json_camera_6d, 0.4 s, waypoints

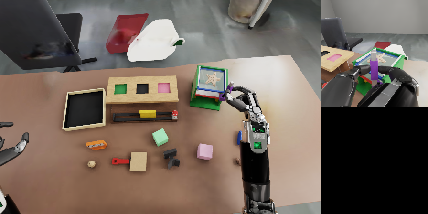R 253 -63 597, -50 -66 56, 87 -39 31, 12, tips 15 32 146, 1 65 143, -6 34 79, -21 38 75, -39 42 75. L -426 69 487, 29 -57 77, -75 -63 -18, 38, tips -45 14 140, -33 75 137, -20 31 71, -5 35 68, 12 40 69. Camera 667, 0 -46 -89
{"right": {"position": [0.253, -0.063, 0.597], "rotation": [-0.014, -0.641, -0.767, 0.866, -0.392, 0.311], "gripper": 0.012, "thumb": [0.015, 0.032, 0.146], "index": [0.001, 0.065, 0.143], "middle": [-0.006, 0.034, 0.079], "ring": [-0.021, 0.038, 0.075], "little": [-0.039, 0.042, 0.075]}, "left": {"position": [-0.426, 0.069, 0.487], "rotation": [-0.592, 0.525, 0.611, -0.752, -0.633, -0.185], "gripper": 0.038, "thumb": [-0.045, 0.014, 0.140], "index": [-0.033, 0.075, 0.137], "middle": [-0.020, 0.031, 0.071], "ring": [-0.005, 0.035, 0.068], "little": [0.012, 0.040, 0.069]}}

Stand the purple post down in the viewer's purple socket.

{"right": {"position": [0.252, -0.065, 0.609], "rotation": [0.050, -0.606, -0.794, 0.886, -0.341, 0.316], "gripper": 0.000, "thumb": [0.015, 0.032, 0.146], "index": [0.001, 0.066, 0.143], "middle": [-0.006, 0.034, 0.079], "ring": [-0.021, 0.038, 0.075], "little": [-0.039, 0.042, 0.075]}, "left": {"position": [-0.426, 0.069, 0.487], "rotation": [-0.593, 0.525, 0.611, -0.752, -0.633, -0.185], "gripper": 0.038, "thumb": [-0.045, 0.013, 0.140], "index": [-0.033, 0.075, 0.137], "middle": [-0.020, 0.031, 0.071], "ring": [-0.005, 0.035, 0.068], "little": [0.012, 0.040, 0.069]}}
